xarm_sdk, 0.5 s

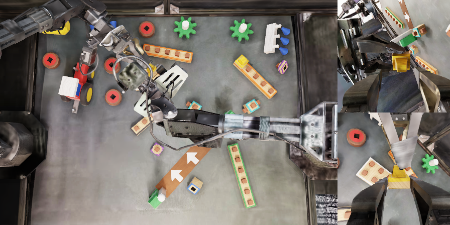R 188 33 146, 66 21 -72, 61 -70 36, 30. L 211 57 161, -62 -72 -31, 49 -4 -87, 51. Camera -6 -8 861, 12 1 -99, 0 -100 -1
right.set_servo_cartesian([188.1, 33.4, 146.3, 153.1, -36.5, 58.0])
right.set_gripper_position(398)
left.set_servo_cartesian([210.8, 56.6, 160.8, -109.7, 22.1, 131.3])
left.set_gripper_position(665)

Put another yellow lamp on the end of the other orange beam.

right.set_servo_cartesian([191.9, 36.7, 157.8, 154.0, -38.4, 56.9])
right.set_gripper_position(0)
left.set_servo_cartesian([208.1, 58.0, 156.9, -109.5, 21.8, 131.2])
left.set_gripper_position(672)
